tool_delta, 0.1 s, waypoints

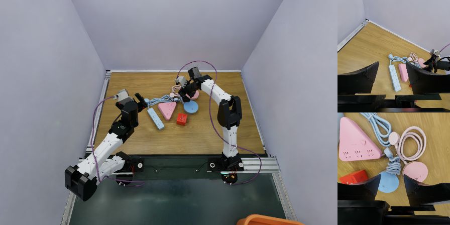R 131 868 615, -47 85 24, 46 0 89, 71. L -180 711 474, -17 21 96, 90 -36 23, 82. Camera 955, 1 87 49, 100 -1 0

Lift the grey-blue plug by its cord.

R490500535497501505499 L500500500
